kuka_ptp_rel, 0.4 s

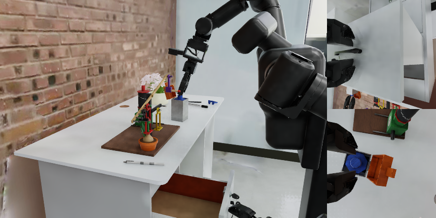R joints 8 -156 2 -113 -156 37 -3, 435 -313 142, 31 4 -95, 10 -99 0, 38. L joints 60 7 5 -101 73 21 -53, 109 139 -179, 86 -49 -13, 12 -6 99, 29. Camera 55 958 423, 34 -90 -27, -94 -35 0

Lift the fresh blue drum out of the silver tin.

R: PTP_REL {A1 0.93, A2 0.16, A3 -0.07, A4 -0.14, A5 0.10, A6 -1.01, A7 -0.24}
R: GRIP(39.7)
L: GRIP(30.0)
